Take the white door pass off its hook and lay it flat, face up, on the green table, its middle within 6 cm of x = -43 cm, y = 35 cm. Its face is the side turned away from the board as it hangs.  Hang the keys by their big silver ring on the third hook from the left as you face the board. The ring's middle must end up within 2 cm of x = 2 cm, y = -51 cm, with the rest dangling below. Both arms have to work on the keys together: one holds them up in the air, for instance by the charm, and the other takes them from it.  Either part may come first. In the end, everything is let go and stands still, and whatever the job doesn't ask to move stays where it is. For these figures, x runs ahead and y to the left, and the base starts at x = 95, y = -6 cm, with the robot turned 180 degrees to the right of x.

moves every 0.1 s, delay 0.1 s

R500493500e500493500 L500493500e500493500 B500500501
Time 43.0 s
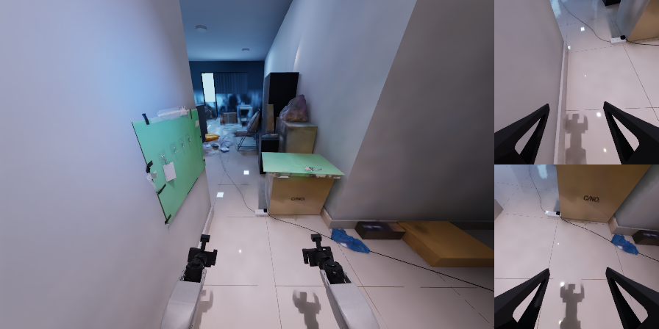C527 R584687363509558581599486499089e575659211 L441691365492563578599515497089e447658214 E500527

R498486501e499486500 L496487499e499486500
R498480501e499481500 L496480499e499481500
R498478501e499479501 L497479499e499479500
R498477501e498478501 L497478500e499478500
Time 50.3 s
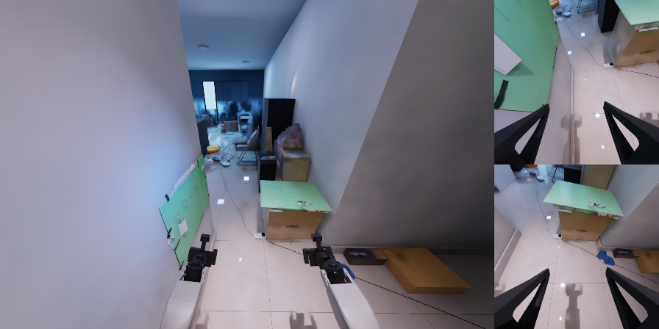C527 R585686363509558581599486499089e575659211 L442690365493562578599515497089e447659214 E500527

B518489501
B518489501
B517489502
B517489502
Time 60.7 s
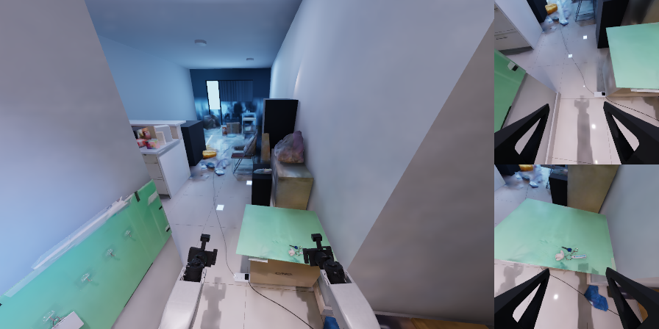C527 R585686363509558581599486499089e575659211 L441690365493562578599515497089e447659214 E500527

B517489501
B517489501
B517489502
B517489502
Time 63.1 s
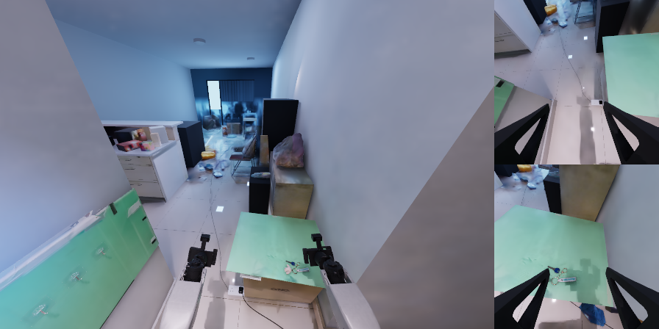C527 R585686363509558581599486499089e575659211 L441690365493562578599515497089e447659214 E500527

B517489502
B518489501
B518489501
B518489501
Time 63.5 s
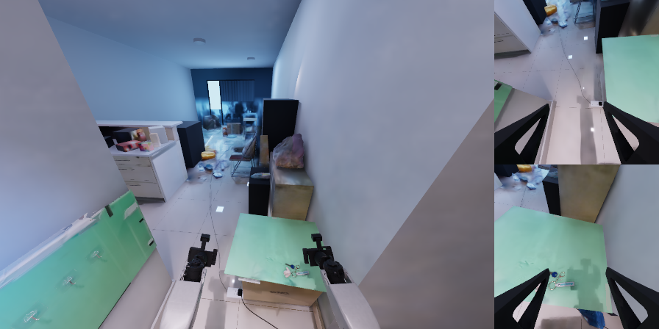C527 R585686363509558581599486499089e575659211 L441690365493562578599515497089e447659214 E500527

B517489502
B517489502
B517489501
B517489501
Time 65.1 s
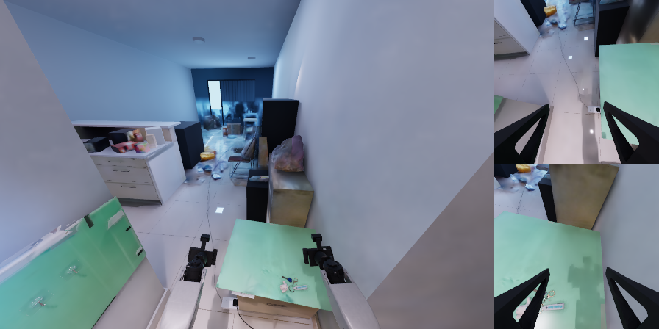C527 R585686363509558581599486499089e575659211 L441690365493562578599515497089e447659214 E500527

B517489501
B517489501
B518489501
B518489501
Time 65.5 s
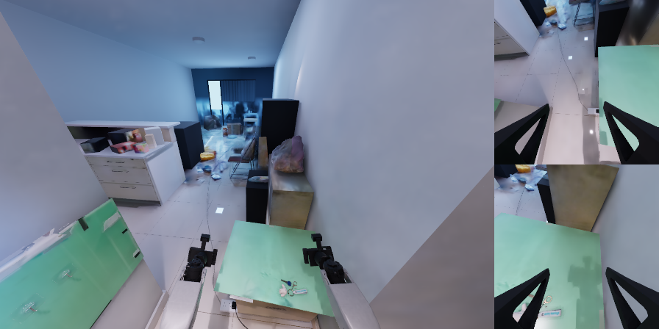C527 R585686363509558581599486499089e575659211 L441690365493562578599515497089e447659214 E500527

B518489502
B517489502
B517489501
B517489501
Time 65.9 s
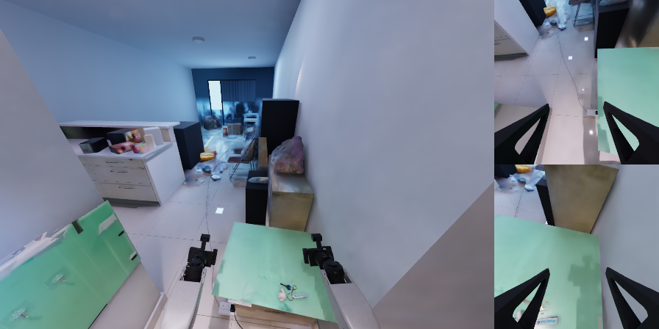C527 R585686363509558581599486499089e575659211 L441690365493562578599515497089e447659214 E500527

B517489501
B517489501
B517489502
B518489502
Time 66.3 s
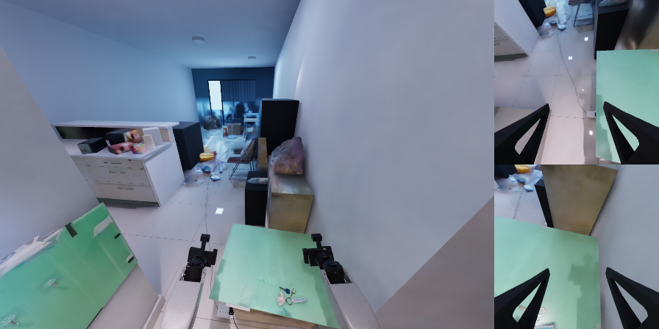C527 R585686363509558581599486499089e575659211 L441690365493562578599515497089e447659214 E500527

B518489501
B513492501
B509494500
B505497500
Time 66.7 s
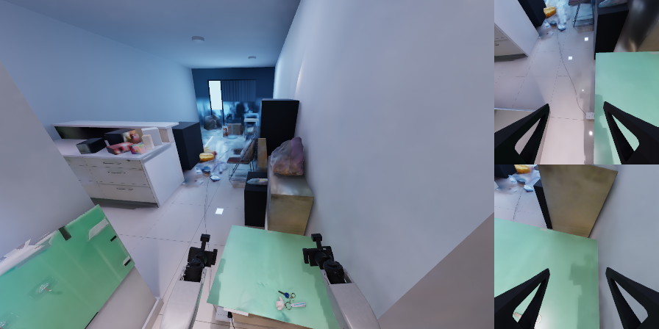C527 R585686363509558581599486499089e574659211 L441690365493562578599515497089e446659213 E500527

hold
hold
hold
E626656
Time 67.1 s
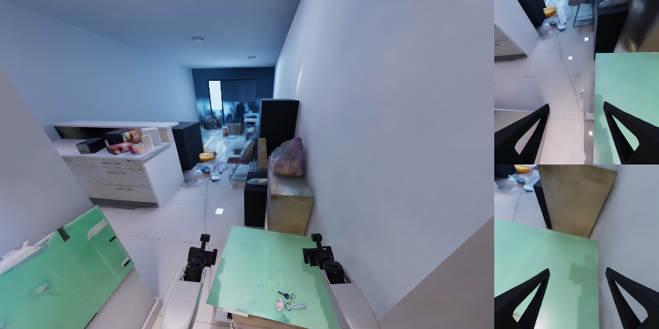C527 R585686363509558581599486499089e575659211 L441690365493562578599515497089e447659214 E503530

E626656
E592612
E528538
hold
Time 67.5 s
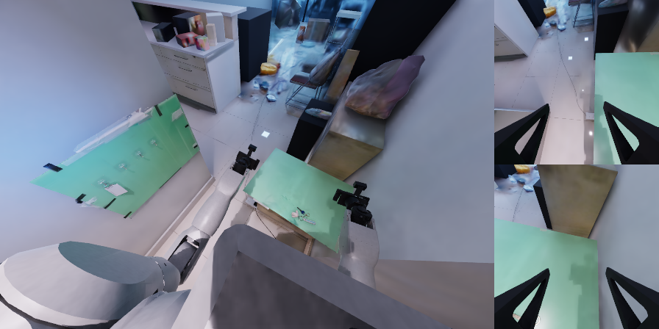C558 R632678317542558569589486457089e558651183 L502682379526562574588515456089e443651240 E525557

hold
hold
R494503497498496499500
R487507493495493498500
R475516486490486497494
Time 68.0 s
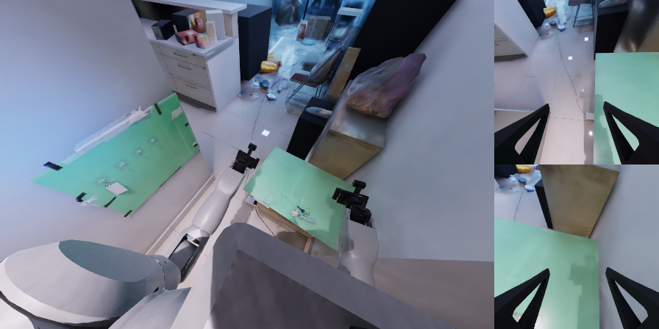C558 R629678318540559570591486460089e559651182 L502682379526562574588515456089e443651240 E525557

R471523479487481496494
R468526475485478495491
R470527472484478493495
R469525474485478493492
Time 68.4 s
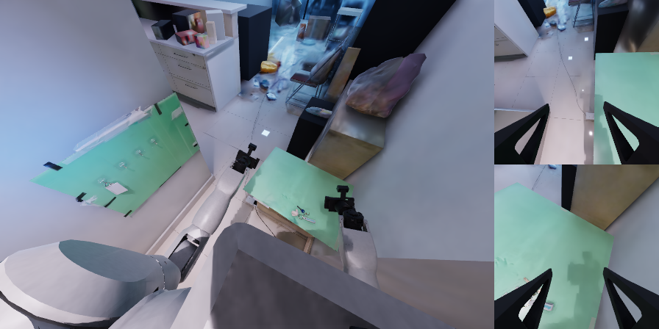C558 R615688311524570568597477489079e570648171 L502682379526562574588515456089e443651240 E525557

R467525475485477494495
R468525475484477494492
R470524476484477493495
R475519481486478493492
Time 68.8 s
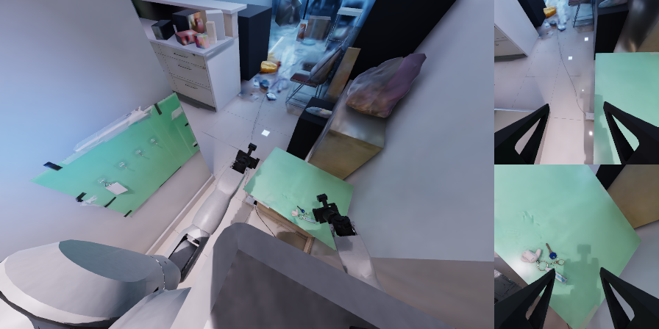C558 R597701301508583556592473527069e586642163 L502682379526562574588515456089e443651240 E525557

R478519483487478494494e535485508
R486517486487477495489e535484515
R492515490487477495492
R505510498489476496485
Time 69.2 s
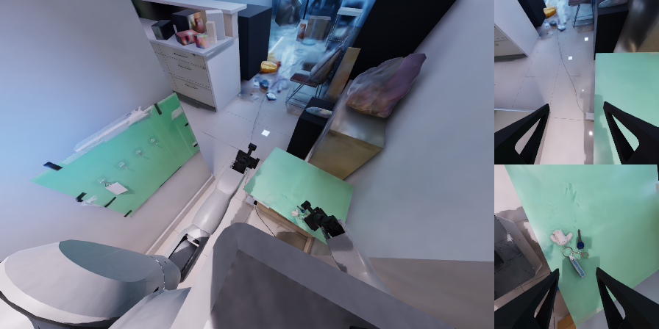C558 R582712291495593535573479565054e602636168 L502682379526562574588515456089e443651240 E525557

R517505505490476496489
R523502507492479496488
R521501506492481497494
R515500505495487498494
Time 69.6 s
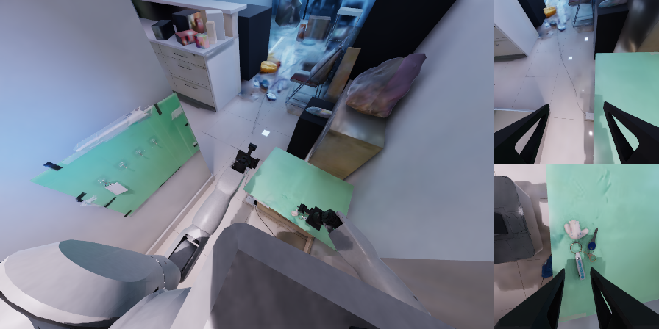C558 R586715291489597520549488586037e613630178 L502682379526562574588515456089e443651240 E525557

R511498506497492499500
R505500501498496500500
R502500499
R502499499
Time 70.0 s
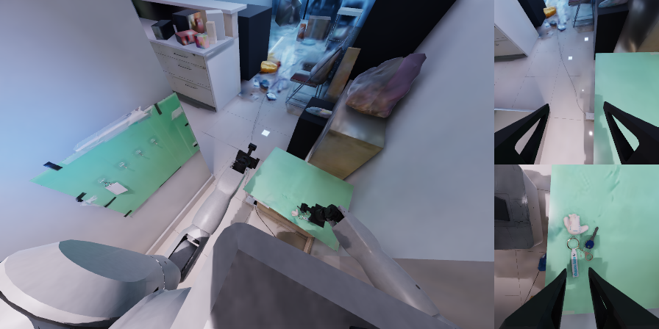C558 R589715293488598517543490590034e616628182 L502682379526562574588515456089e443651240 E525557

R502498499
R501498499
R502499499
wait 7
R501512499500498500500
R502522499500496500500
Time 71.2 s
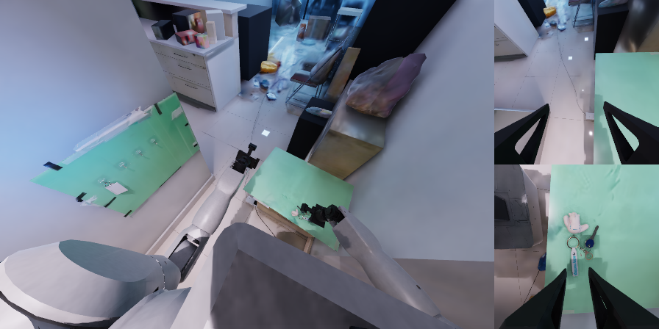C558 R590716293488598517541489590034e616628182 L502682379526562574588515456089e443651240 E525557

R503522498500497499500
R498516501500497500500
R497513503
R500512503500498500500
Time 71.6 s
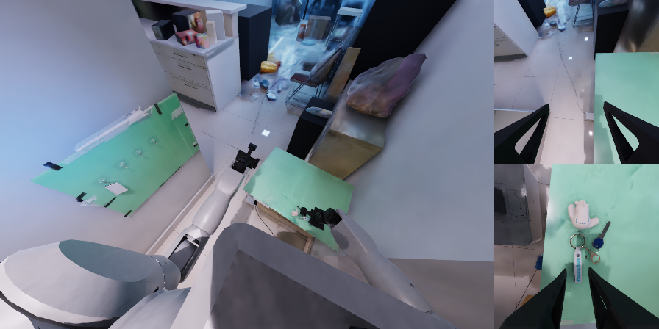C558 R591725291487598516538490592034e615629183 L502682379526562574588515456089e443651240 E525557

R500509502
R499503503
R498503504
R498504504
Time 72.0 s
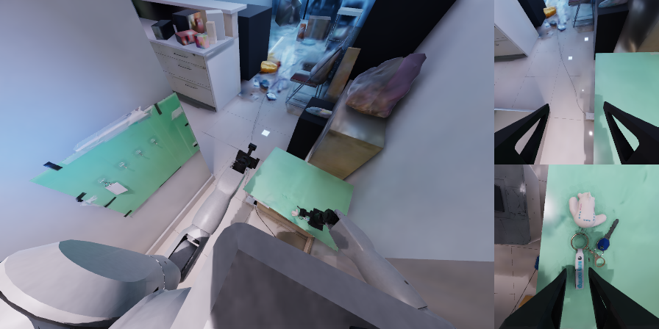C558 R591728290487598515537491593034e613630184 L502682379526562574588515456089e443651240 E525557

R498506503
R498506503
R498506503
R498503503
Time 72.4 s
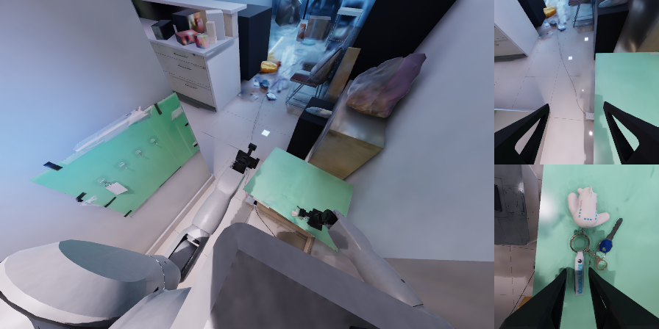C558 R591731290487598515537490593034e612631185 L502682379526562574588515456089e443651240 E525557

R497499503501500500492
R498498503501500500492
R498499502501500500485
R498498502500500500485
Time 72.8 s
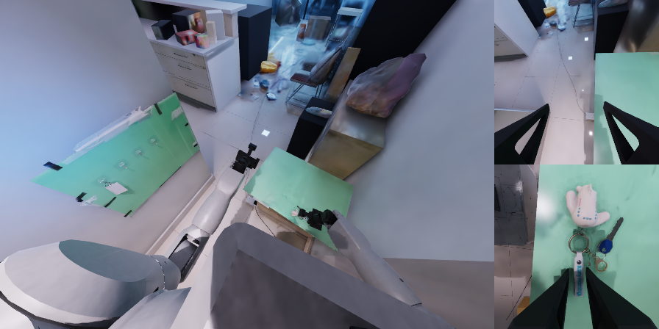C558 R592731291488598516537490592021e612632185 L502682379526562574588515456089e443651240 E525557

R497498502500500500487
R498498501500500500490
R498499500500500501494
R499499500500500500495
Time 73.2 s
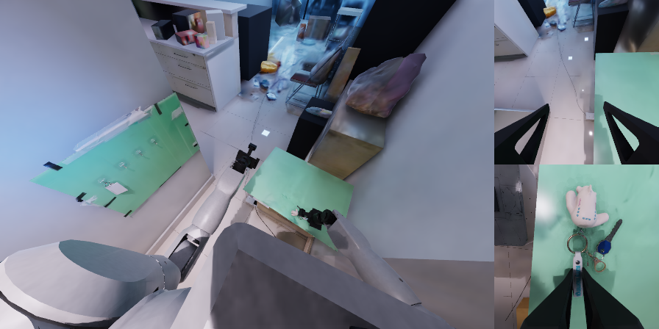C558 R591731291488598516537489592014e612632185 L502682379526562574588515456089e443651240 E525557

R500498500500500500495
hold
hold
hold
R499493498503503502490 L506500493503502500500
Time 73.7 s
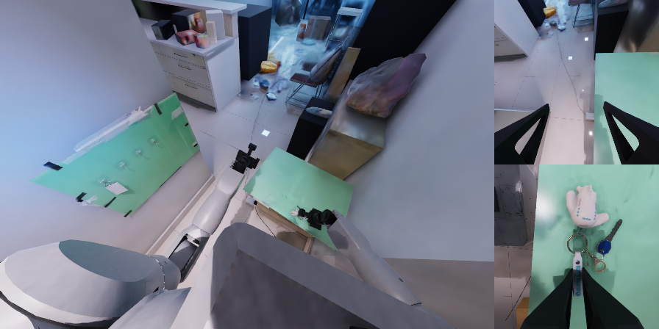C558 R591731291488598516536489592014e612632185 L502682379526562574588515456089e443651240 E525557

R498488496505506504490 L512501487507503501500
R493482490509510507490 L523506473512506501493
R498488487506509505490 L518507477508505501493
R498487482507510505490 L520510471509506502500
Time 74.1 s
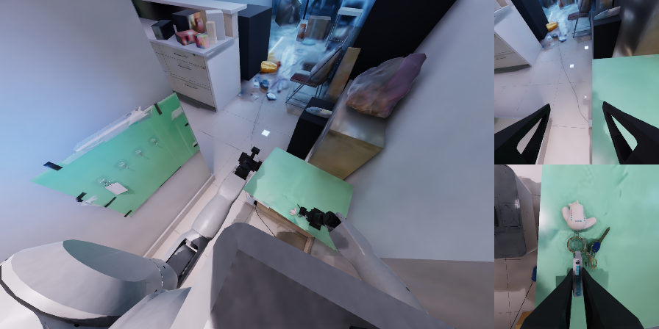C558 R589724291482594528547483586014e611632177 L510683372531553579585521452082e441651234 E525557

R497489487505508504490 L511504484507503501500
R495483489508509506490 L522504475511506501495
R497487489506508505490 L516504481507505501495
R497484487507510506490 L523508470511507501500
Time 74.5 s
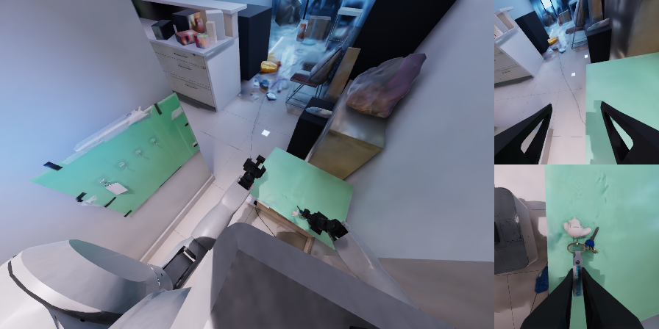C558 R588718289480589541560478577014e610631167 L517683365536541584582531451077e439650228 E525557

R496488487505508506490 L514507480507504501500
R495482490507513509490 L520508473511506502494
R495478493509517512490 L530509464515509502494
R497476498508520515490 L538510456519511503491
